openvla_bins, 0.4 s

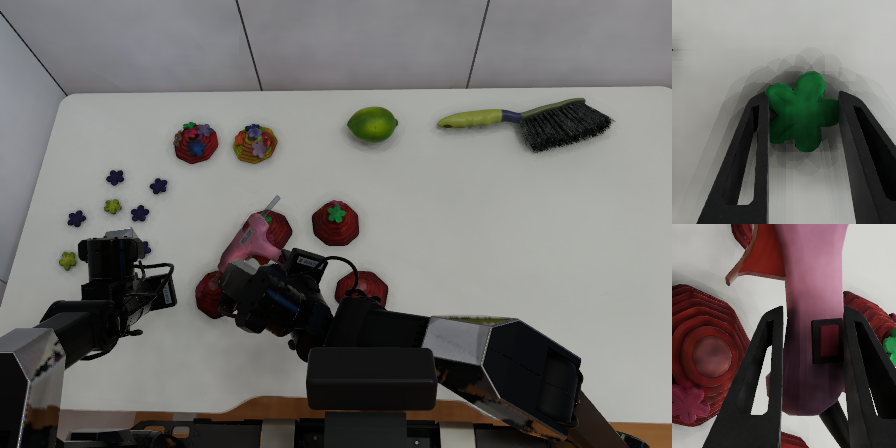R -78 56 793, -30 -42 85, 43 -86 -27, 24. L -300 104 883, -5 -6 100, 98 -19 4, 29. Camera 846, -5 -42 -91

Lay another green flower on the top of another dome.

128 128 128 128 128 128 0 129 129 129 128 129 128 27
